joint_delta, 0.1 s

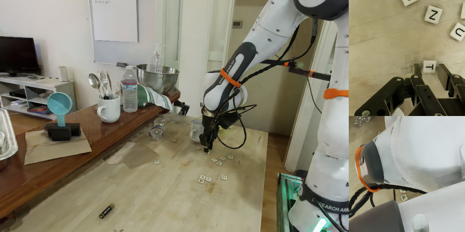R joints -21 7 -6 -148 -1 155 -12, 394 -208 23, -1 -2 -100, 26 97 -2, 31. Camera 223 634 518, 35 -86 -38, -92 -39 5

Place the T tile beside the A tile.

R497501505504525497474499
